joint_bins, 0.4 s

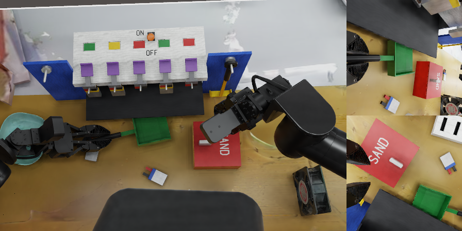R joints -24 -50 54 -120 36 24 73, 350 -139 146, 9 22 -97, 85 50 19, 29. L joints -21 52 -63 -68 26 -24 -40, 340 180 48, 15 -81 -57, -98 -18 0, 14. Camera 96 1 1104, 27 -1 -96, -4 -100 0

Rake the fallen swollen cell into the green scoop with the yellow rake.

133 130 123 123 161 100 127 73 128 128 128 128 128 128 128 0
